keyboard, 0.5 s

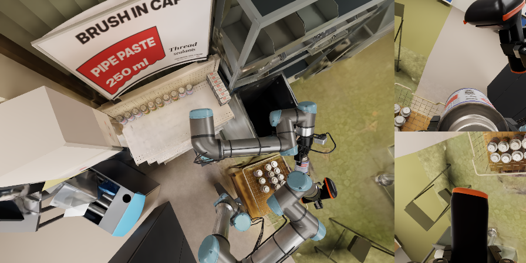R 580 847 -188, 66 67 -33, -5 48 88, 40. L 555 894 -19, 18 55 -81, -77 -43 -47, 65. Camera 1365, -1 99 16, 100 1 0

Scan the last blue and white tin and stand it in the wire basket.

R> x39 L> r1 s5 j1 x40
